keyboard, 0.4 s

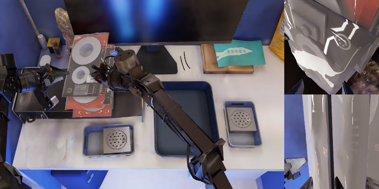R -156 754 517, -75 50 43, 57 82 5, 26. L -268 750 521, 74 44 51, -57 81 11, 45. Camera 1005, 0 86 51, 100 0 0

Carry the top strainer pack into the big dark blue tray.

R> f1 x4 L> f2
